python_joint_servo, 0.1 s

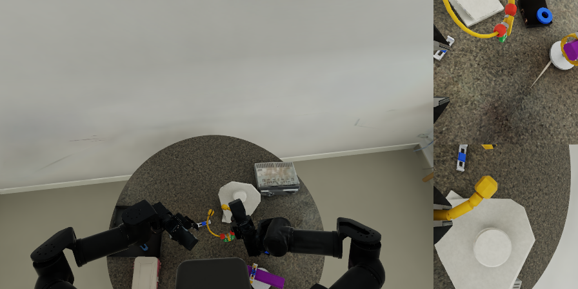R joints -53 -53 93 -124 -93 19 -62, 380 -111 168, 60 13 -79, 33 -94 10, 12. L joints -49 52 -81 -118 -12 12 -63, 319 79 168, -11 -38 -92, -69 70 -20, 55. Camera 48 -6 1388, 48 -3 -88, -4 -100 1
right.servo_j([-0.928, -0.924, 1.619, -2.161, -1.619, 0.338, -1.079])
right.gripper.move(0.012)
left.servo_j([-0.855, 0.914, -1.419, -2.051, -0.203, 0.214, -1.094])
left.gripper.move(0.055)

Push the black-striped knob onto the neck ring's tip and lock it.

right.servo_j([-0.835, -0.967, 1.623, -2.199, -1.520, 0.170, -1.150])
right.gripper.move(0.000)
left.servo_j([-0.800, 0.945, -1.373, -1.979, -0.077, 0.144, -1.010])
left.gripper.move(0.060)
